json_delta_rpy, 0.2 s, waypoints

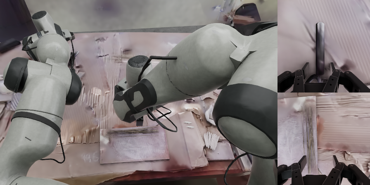R 393 21 90, 8 1 -100, 100 1 8, 71. L 832 427 60, 22 -8 -97, -36 -93 0, 58. Camera -113 46 838, 66 -3 -75, -5 -100 0

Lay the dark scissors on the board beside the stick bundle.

{"right": {"position": {"x": 42.4, "y": -30.5, "z": 14.1}, "rotation": {"roll": -0.3, "pitch": 0.2, "yaw": -0.1}, "grip": 0.79}, "left": {"position": {"x": 1.2, "y": 0.2, "z": -1.3}, "rotation": {"roll": 0.0, "pitch": 0.0, "yaw": 0.3}, "grip": 0.21}}
